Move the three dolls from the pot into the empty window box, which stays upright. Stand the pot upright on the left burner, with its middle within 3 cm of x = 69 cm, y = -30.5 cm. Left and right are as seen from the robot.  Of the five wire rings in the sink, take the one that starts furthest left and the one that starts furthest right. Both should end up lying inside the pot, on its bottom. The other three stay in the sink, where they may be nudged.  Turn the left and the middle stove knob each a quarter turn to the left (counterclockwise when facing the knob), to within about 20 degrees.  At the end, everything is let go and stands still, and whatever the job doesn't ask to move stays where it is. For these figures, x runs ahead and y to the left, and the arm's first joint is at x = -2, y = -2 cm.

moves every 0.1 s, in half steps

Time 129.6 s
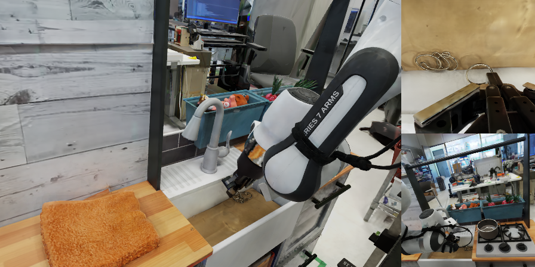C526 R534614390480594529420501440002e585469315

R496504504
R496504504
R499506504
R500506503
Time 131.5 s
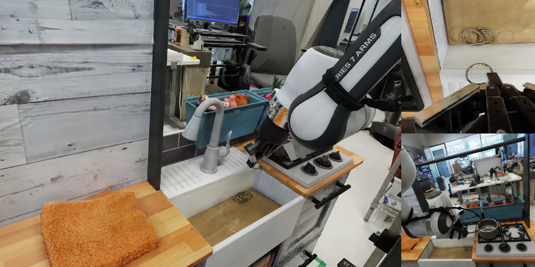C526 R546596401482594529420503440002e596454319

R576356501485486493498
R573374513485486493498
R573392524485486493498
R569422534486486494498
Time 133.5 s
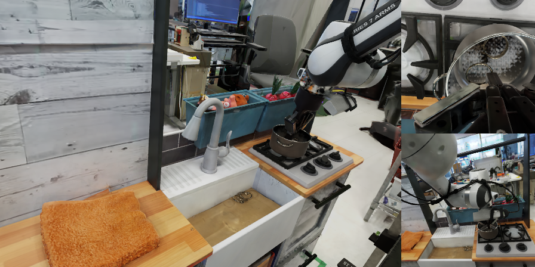C526 R580587430491599513426502433002e617463325

R474516508498494507498
R477516505498496507498
R479516504498496507498
R479518504498496507498
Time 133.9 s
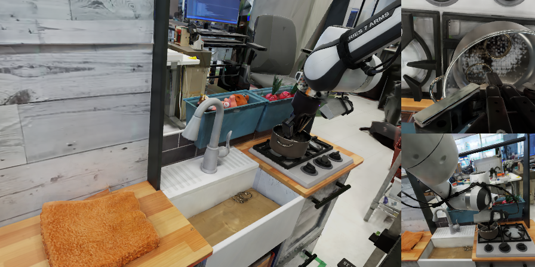C526 R579590431491599513426502433002e616467325

R479512501497494506498
R479506501496494507498
R480500500496494507498
R482496501498496507498
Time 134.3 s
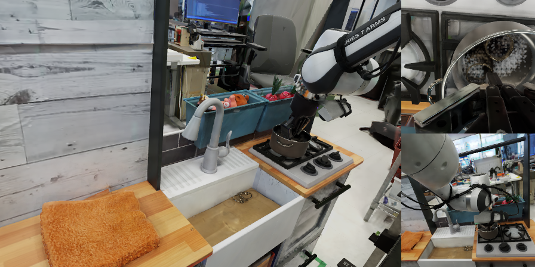C526 R579592432491599513426502433002e615470325

R480496500498496507498
R480496497498496507498
R483496497498494507498
R489498497499496504498
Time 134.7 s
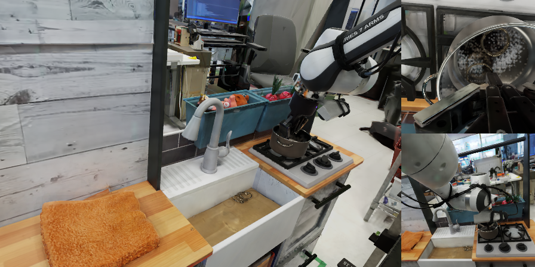C526 R577591432488598513427500432002e615470325

R496500499
hold
hold
hold
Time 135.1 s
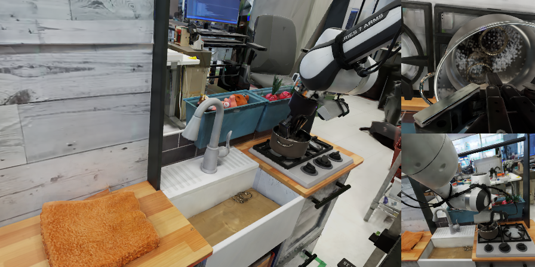C526 R577591432487598512427499431002e615470325

R500500500500500500514
R500498500500500500510
R500498500500500500508
hold
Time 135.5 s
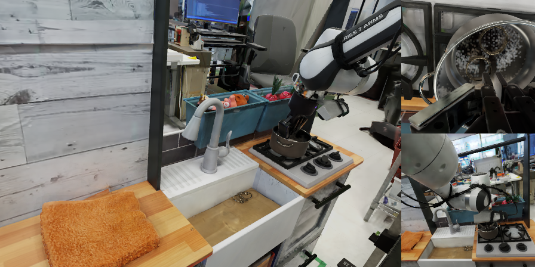C526 R577591432487598512427499431011e615470325

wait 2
R503470497
R506440494
R509412492
R512392480
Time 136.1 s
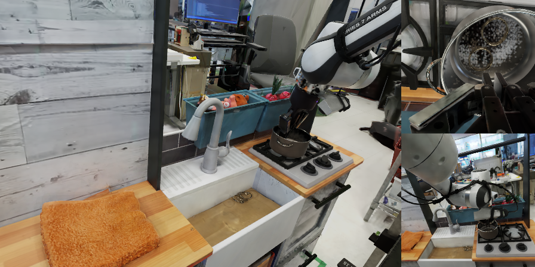C526 R576585434486598514427499432011e616466325

R518384466494504497509
R522386451492508494509
R531392434487514490521
R537396423486518488514
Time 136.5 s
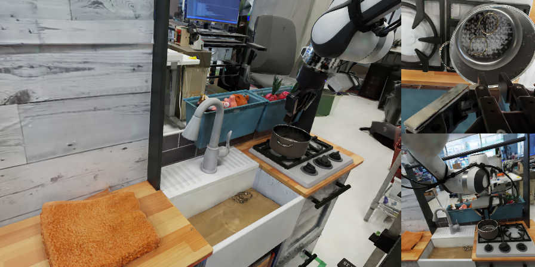C526 R577572433487598513426499432022e618454324

R542400414483524486527
R551400412483526483518
R545426426487522487516
R536450443493516490508
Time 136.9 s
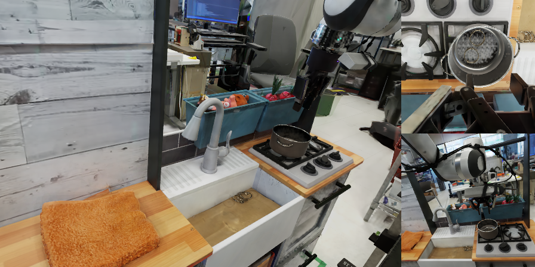C526 R581558425493600507421498439050e618439321

R526474458496510493500
R520490466497508494500
R519496473497508494500
R517494478500508494500
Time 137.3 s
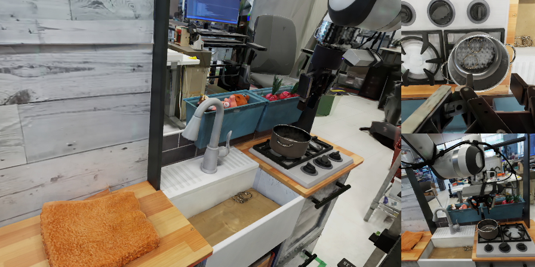C526 R583557422494600505419498441050e619435320

R514492483500506494500
R506492486
R500496492
R496502496
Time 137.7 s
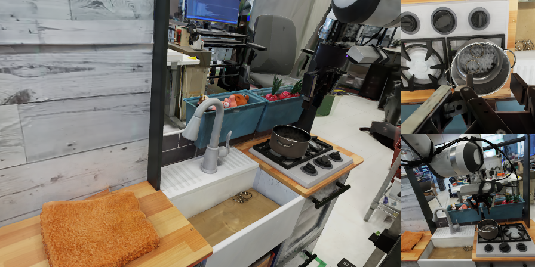C526 R584555420497600505418500443050e618432319

R496506501
R497506503
R499506504
R498504507
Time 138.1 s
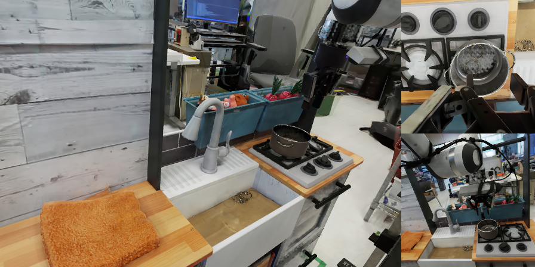C526 R584556420497600505418501443050e618432318

R498502507
R497502506
R497502506
R497502506
R497502506
R497502506
R497504506
R499504504
R499504504
R497504503
hold
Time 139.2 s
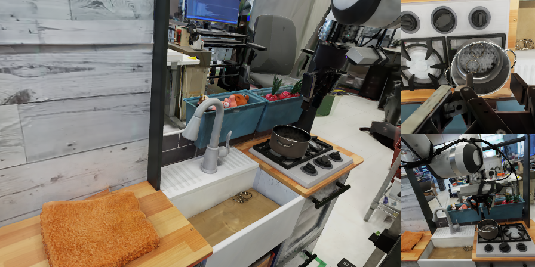C526 R584556421497600506418501443050e618432319

hold
hold
hold
hold
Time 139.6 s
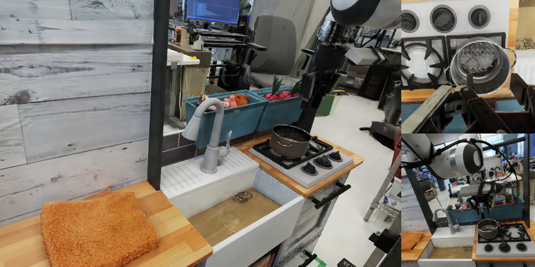C526 R584556421497600506418500443050e618433319

done
